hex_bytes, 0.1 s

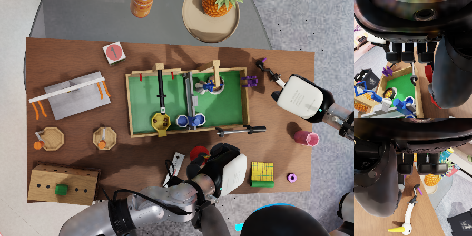R 440 771 18, 14 95 29, 90 0 -44, 13, tips -30 -82 201, -27 -111 211, -11 -72 124, 12 -75 124, 33 -86 130. L 218 741 -140, 4 98 21, 100 -4 0, 23, tips 3 82 198, 4 123 206, 10 76 122, 32 81 120, 54 87 122. Camera 1016, 18 98 -5, 98 -18 0

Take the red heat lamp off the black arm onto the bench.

800800800800800800FFF8008008008008008008008008008008008008008008007EA809841807814808FFF800800800800800800800800800800800800800800800
